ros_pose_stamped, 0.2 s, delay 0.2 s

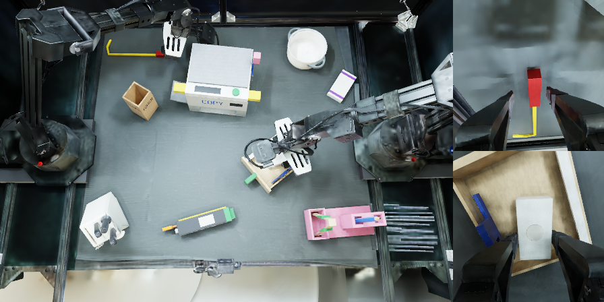R -24 -163 22, -6 19 -98, 95 31 0, 37. L 321 173 25, 2 28 -96, -100 4 -1, 37. Camera -236 -4 906, 25 0 -97, -1 -100 0
right_pose: {position: {x: -0.0238, y: -0.1630, z: 0.0224}, orientation: {x: -0.583, y: -0.806, z: -0.060, w: 0.083}}
right_gripper: {position: 0.0367}
left_pose: {position: {x: 0.3211, y: 0.1726, z: 0.0251}, orientation: {x: -0.688, y: 0.712, z: 0.096, w: 0.107}}
left_gripper: {position: 0.0373}

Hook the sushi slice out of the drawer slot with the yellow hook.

right_pose: {position: {x: -0.0237, y: -0.1628, z: 0.0225}, orientation: {x: -0.583, y: -0.806, z: -0.061, w: 0.083}}
right_gripper: {position: 0.0000}
left_pose: {position: {x: 0.3166, y: 0.1797, z: 0.0142}, orientation: {x: -0.688, y: 0.709, z: 0.110, w: 0.111}}
left_gripper: {position: 0.0383}
